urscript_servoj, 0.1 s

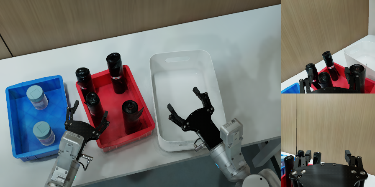R joints 0 21 -12 -103 17 3 5, 553 -143 268, 92 37 10, 36 -93 9, 71. L joints -16 24 30 -91 -22 5 -4, 591 92 228, 87 -49 -3, -48 -86 -15, 71. Camera 193 42 1055, 45 -9 -89, -20 -98 0
servoj([0.0013, 0.3635, -0.2053, -1.8012, 0.2886, 0.0484, 0.0908]) # right
rq_move(0) # right
servoj([-0.2837, 0.4226, 0.5230, -1.5880, -0.3791, 0.0806, -0.0715]) # left
rq_move(0) # left

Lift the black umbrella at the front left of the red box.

servoj([-0.3621, 0.5136, 0.6048, -1.4724, -0.5602, 0.1745, -0.1607]) # left
